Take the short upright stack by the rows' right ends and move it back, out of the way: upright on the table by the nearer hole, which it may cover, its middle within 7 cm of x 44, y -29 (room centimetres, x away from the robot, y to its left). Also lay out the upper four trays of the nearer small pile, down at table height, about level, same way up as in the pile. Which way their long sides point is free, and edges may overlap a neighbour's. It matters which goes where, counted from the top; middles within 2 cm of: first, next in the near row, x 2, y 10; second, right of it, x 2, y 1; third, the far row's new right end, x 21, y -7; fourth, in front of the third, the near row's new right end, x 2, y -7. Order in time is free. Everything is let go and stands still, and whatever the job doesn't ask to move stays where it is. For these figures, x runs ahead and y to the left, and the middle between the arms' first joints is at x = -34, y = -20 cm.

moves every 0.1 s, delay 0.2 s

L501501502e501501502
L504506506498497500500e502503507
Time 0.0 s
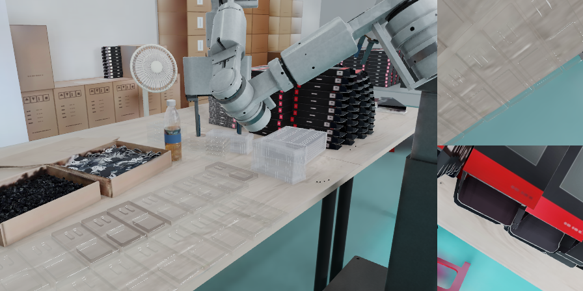C517 R644529635478596520505481598094e702499644 L503561472502600496599498515094e508524428

R502500501 L509511515498494501500e505506515
L515514523499492501500e508510522
L521517530499490502500e511511527
L526519536499489502500e514511532
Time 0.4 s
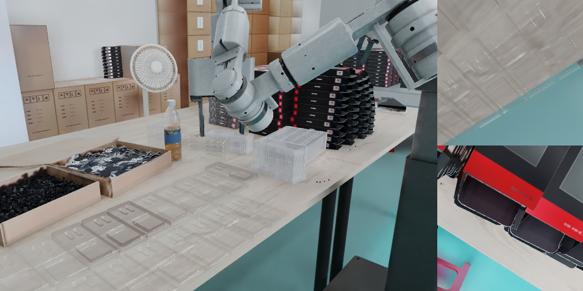C517 R644529635478596519505481598094e702499644 L506563478502600496598499520094e510526432

L531520541499489502500e518512537
L535519544500488503500e522512539
L539517545502487504500e524511538
L543514545503487505500e527510538
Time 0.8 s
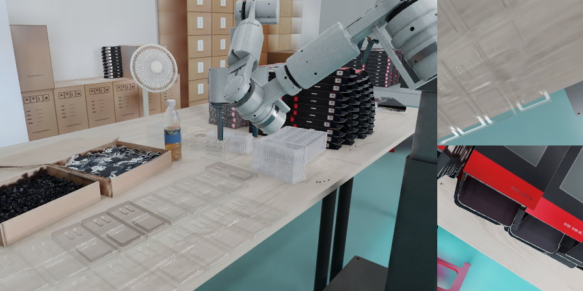C517 R644529635478596519505481598094e702499644 L518570496499600497593502537094e516530446

L546511545504488504500e530508538
L546509543505489504500e530506535
L545506539506490503500e530504531
L541502534506491503500e528503527
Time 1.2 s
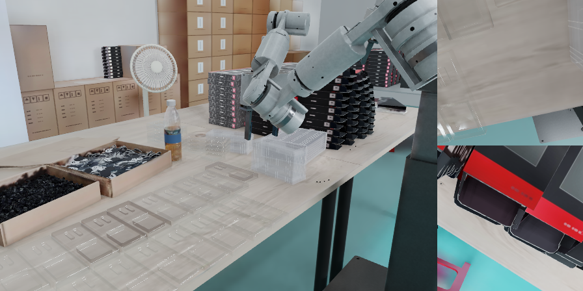C517 R644529635478596519505481598094e702499644 L537575517494600503584504554094e528534463

L538500530505492502500e527501524
L531499522505493501500e521500518
L523499515504494501500e516500512
L512500508502497501500e510500507
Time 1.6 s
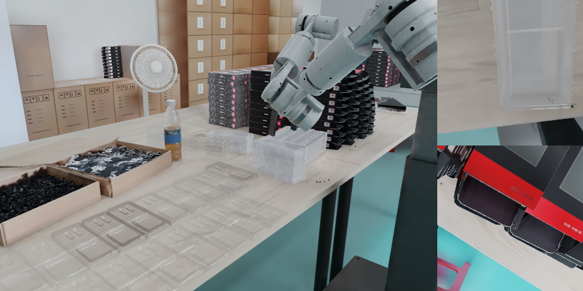C517 R644529635478596519505481598094e702499644 L555576532490599512576500565094e539535474

L503501501e504500503
L499502498
L498502497
L498502497
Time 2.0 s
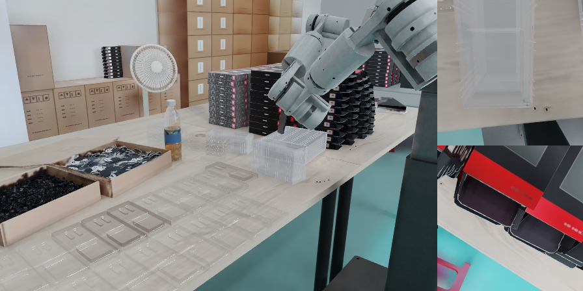C517 R644529635478596519505481598094e702499644 L560575536490598515574498567094e542535477

L497502497
L498502497
L499501498
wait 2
L491509505e499502498
L475526514e495506493
L472529514e494506492
L485514506e498503496
L497503501
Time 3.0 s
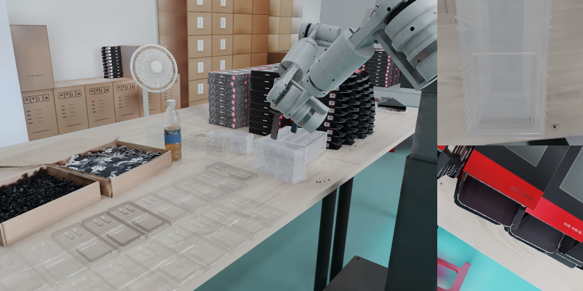C517 R644529635478596519505481598094e702499644 L553582539489598514573499568094e542536475

hold
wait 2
L501504503
L502507505
L502505503
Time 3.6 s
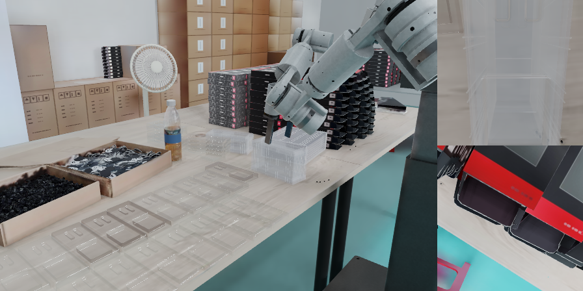C517 R644529635478596519505481598094e702499644 L551585540489598514573499568094e541537474

L501506501
L500508500e508509500
L500508500e509510500
L501507501
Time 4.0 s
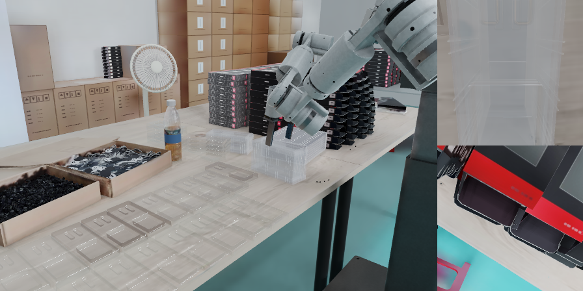C517 R644529635478596519505481598094e702499644 L552587542489598515573498568094e542538474

L500506500
L500506499
L500503500
L500503500
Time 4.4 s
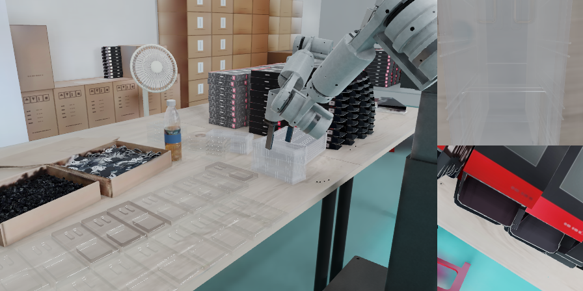C517 R644529635478596519505481598094e702499644 L552590541489598514573498568094e544541473

L500504500e506506500
L500505500e507506500
L501504500
L500503500
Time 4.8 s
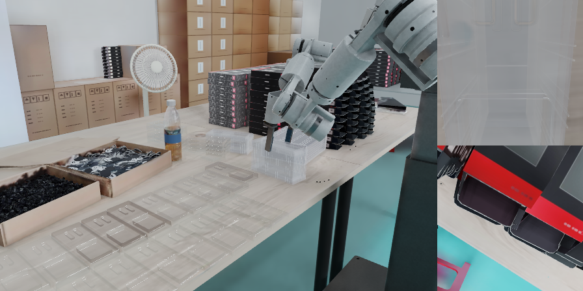C517 R644529635478596519505481598094e702499644 L552592542489598515573498568094e545543473

L500502500499500500462
L500501500500500500462
L500500500500501500472
L500499499500500500484
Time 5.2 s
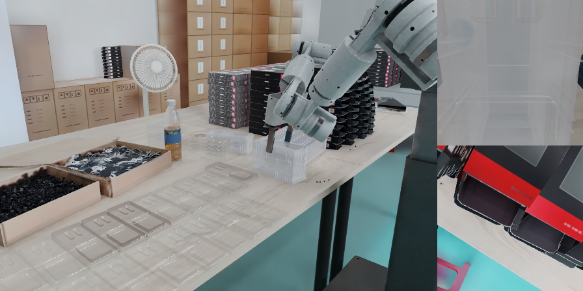C517 R644529635478596519505481598094e702499644 L552593541489598514573499568079e546544473

L500499500500500500484
L500500500500500500483
L500494500
L500488500
L500492500
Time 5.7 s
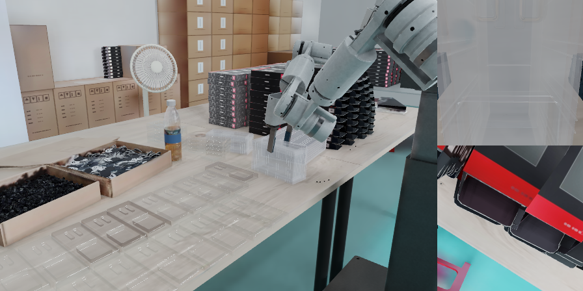C517 R644529635478596519505481598094e702499644 L552593541489598514573499568074e546543473

L500498500
hold
hold
L499500506500494500490
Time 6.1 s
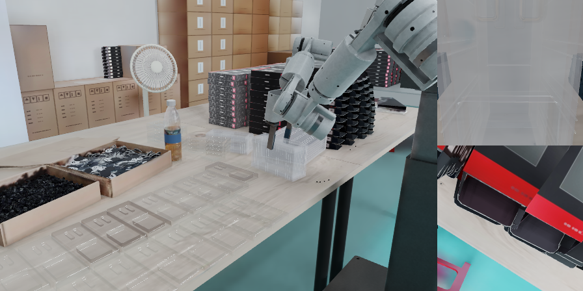C517 R644529635478596519505481598094e702499644 L552591542489598514574499568074e546542474

L499500511500488500490
L499499513500486501490
L499499513500486500490
L499498514500486500490
L498499514500486500490
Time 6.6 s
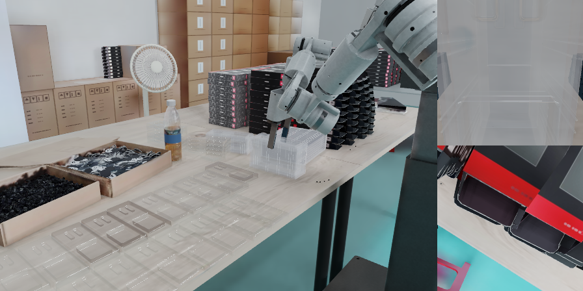C517 R644529635478596519505481598094e702499644 L551591545487598511561499579074e549540478

L499499515501486500490
L499499513500486500490e504482512
L499503508500492500490e498488506
L499508503
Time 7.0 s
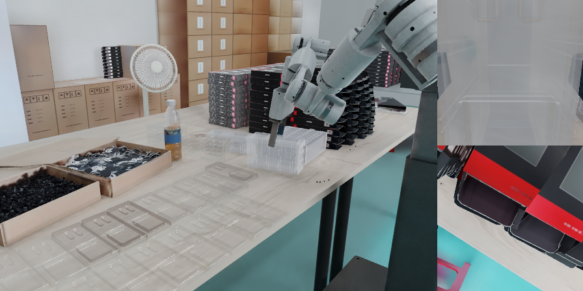C517 R644529635478596519505481598094e702499644 L550591551485598508542499591074e553536483

L500507500500500500521
L500502500500500500521
L500500500500500500514
hold
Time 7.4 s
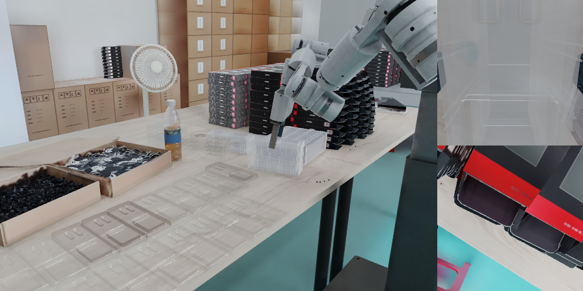C517 R644529635478596519505481598094e702499644 L551593553485599508537499593086e553533484

hold
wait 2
L500494500
L500488500
L500491500
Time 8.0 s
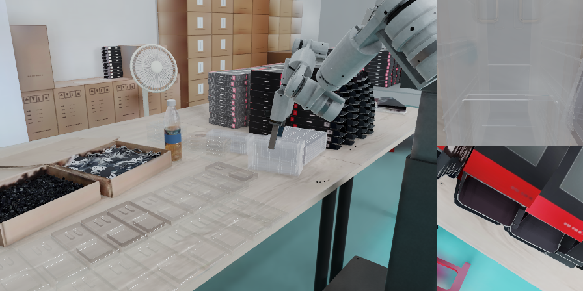C517 R644529635478596519505481598094e702499644 L551592553485598508537499593094e553533484

L498491499
L495488498e490491499
L497492499e491492499
L494494498
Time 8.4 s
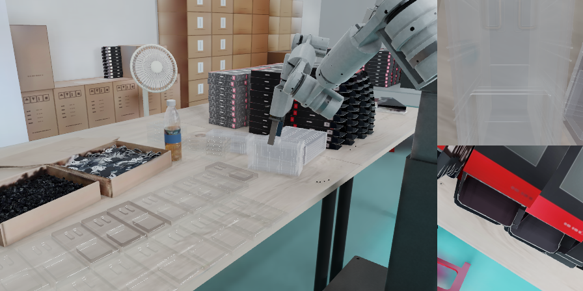C517 R644529635478596519505481598094e702499644 L550588553484598508538499593094e552531484

L492492496
L490491495
L490491495
L490491496
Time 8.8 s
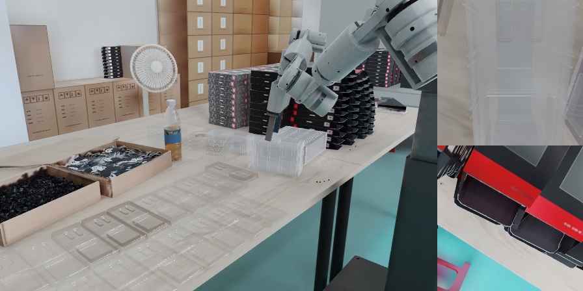C517 R644529635478596519505481598094e702499644 L547585552484598508537498593094e549529484

L490491496
L491491495
L494494497e490494497
L498498499e493495498
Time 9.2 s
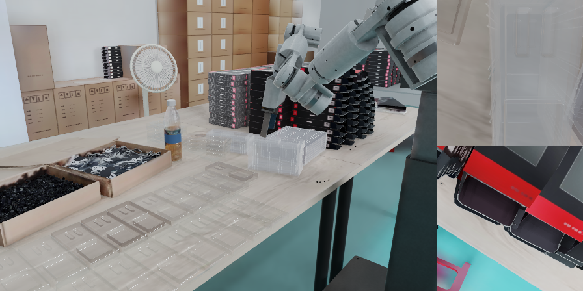C517 R644529635478596519505481598094e702499644 L543581550484598508537498593094e546527483

hold
hold
hold
L493502501501500501500e497503497
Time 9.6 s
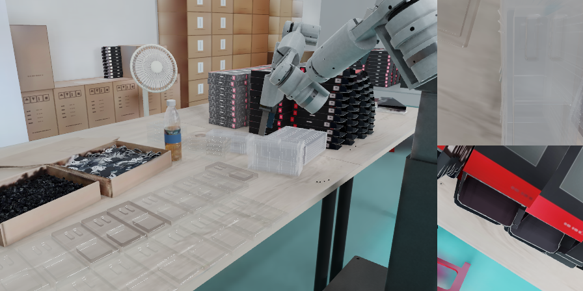C517 R644529635478596519505481598094e702499644 L542580548484599507538499593094e543526481

L475507504505498504500e490509489
L453512506510497509500e480517478
L432517505514497513500e473524466
L419515500515499516500e469527456
L412509493516501520500e468528445
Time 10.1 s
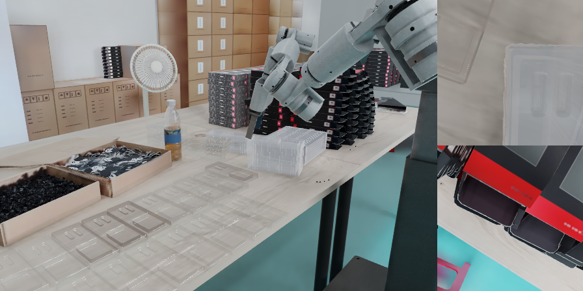C517 R644529635478596519505481598094e702499644 L527583551475595518535492593094e538531475

L415501487516504523500e469526437
L427493481514508524500e472521433
L442485477512512525500e475516428
L462480476509515525500e480509429
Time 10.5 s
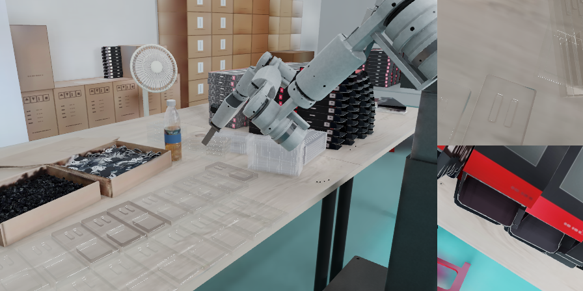C517 R644529635478596519505481598094e702499644 L492585548449576541543481588094e525541451

L480479477506517523500e485503433
L496481479503518519500e489498441
L507485483502516515500e492494451
L511490487501513511500e495493465
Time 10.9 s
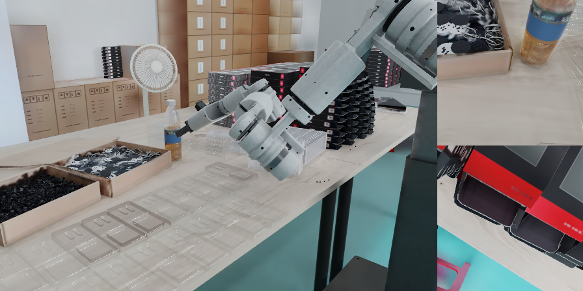C517 R644529635478596519505481598094e702499644 L478576539439549562567490574094e517545424

L507495491500507506500e497495480
L503498497500502502500e499498493
hold
hold
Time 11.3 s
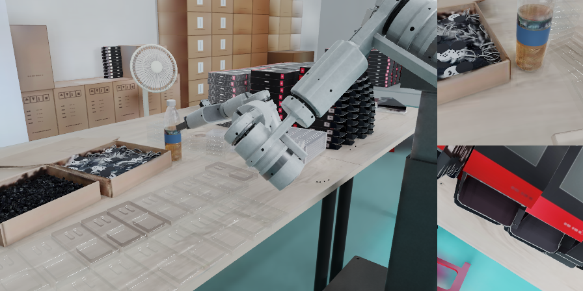C517 R644529635478596519505481598094e702499644 L480572534443540572578500562094e515543410

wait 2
R493498499501500501500e494500499
R474491495504500505500e477500495
R452481488507500511500e458500489
R436472479509501516500e444499481
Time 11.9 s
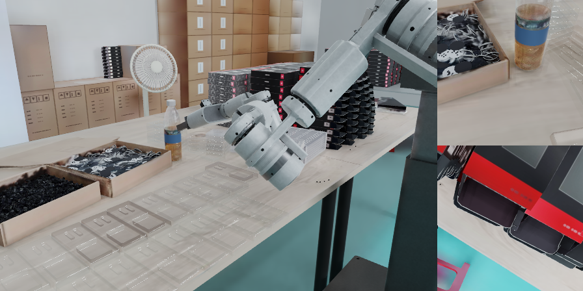C517 R642528635477595521505480598094e699499643 L481572534443540572578500562094e515543410

R431465470508502518500e438497474
R432460461506501519500e437495467
R443460459503501519500e445495466
R458468463501501515500e458496470
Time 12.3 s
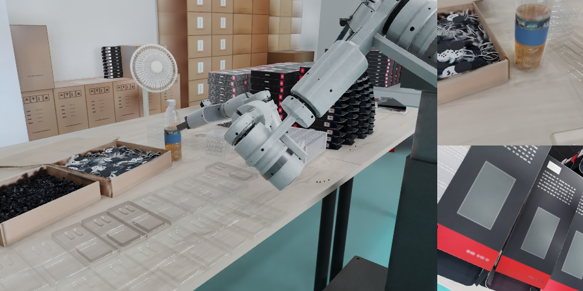C517 R616516625456584532513471595094e677499635 L481572534443540572578500562094e515543410

R475480476500500509500e475497480
R491492490500500504500e490499492
R499498498
hold
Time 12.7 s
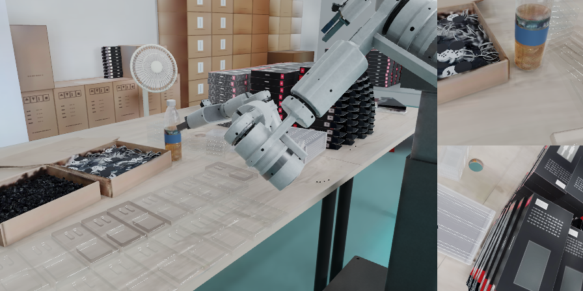C517 R600504612442574533519473594094e662497624 L481572534443540572578500562094e515543410

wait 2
R497504500e499502499
R490514499499503500500e497510497
R481527498498507501500e495518494
R473541495498509501500e493528490
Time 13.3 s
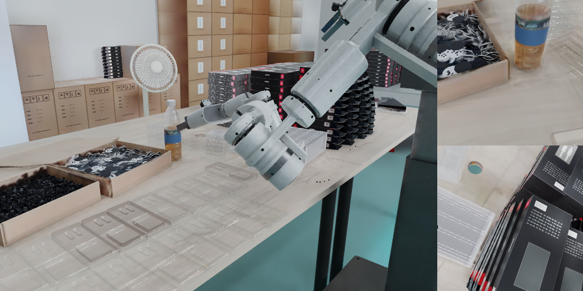C517 R599505612442574535521473594094e661499623 L481572534443540572578500562094e515543410

R469552493498510502500e492535487
R467559489499510504500e494541484
R467564484501509506500e495544480
R467568476502507508500e497547477
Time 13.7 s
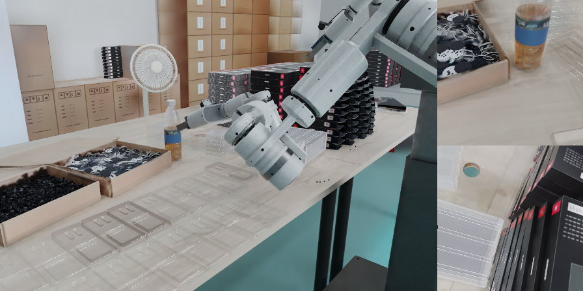C517 R588524610445573541536477590094e659511619 L481572534443540572578500562094e515543410

R470565468502504509500e500547474
R473561457502500511500e502545472
R477556447502496513500e506544471
R482550437501493513500e508540470
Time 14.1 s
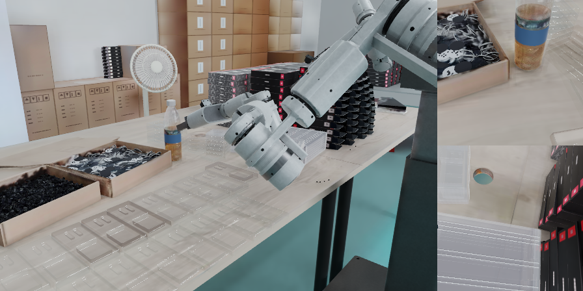C517 R574552599440564547547481586094e658530609 L481572534443540572578500562094e515543410

R487540430500490514500e508535471
R492529427498488514500e509531473
R497521430497488512500e509525475
R500514438497489510500e507519479
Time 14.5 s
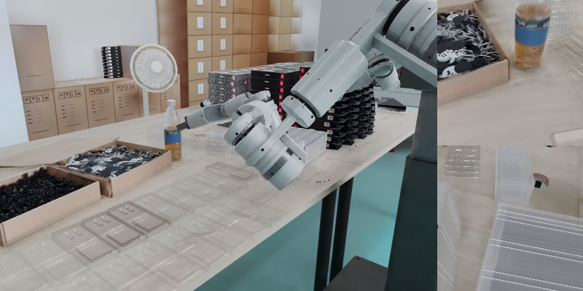C517 R567570572423550540541490591094e661546597 L481572534443540572578500562094e515543410

R502508452497492508500e505514484
R502503472498495504500e503508491
R501501489e501503497
R500500498
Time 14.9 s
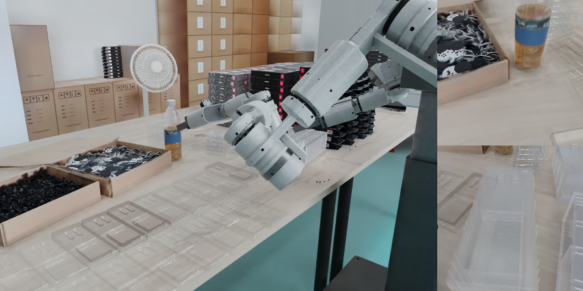C517 R567576549412540527529499596094e664554589 L481572534443540572578500562094e515543410

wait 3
R493502501499502501500e503507492
R478508504499505502500e510520473
R472518508500507500500e515526460
R481520509500507499500e512519466
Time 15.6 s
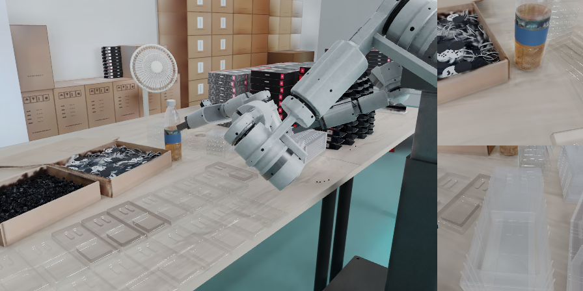C517 R564577548412539528530501595094e665556585 L481572534443540572578500562094e515543410

R494511503500503499500e505508484
R499503500
hold
hold
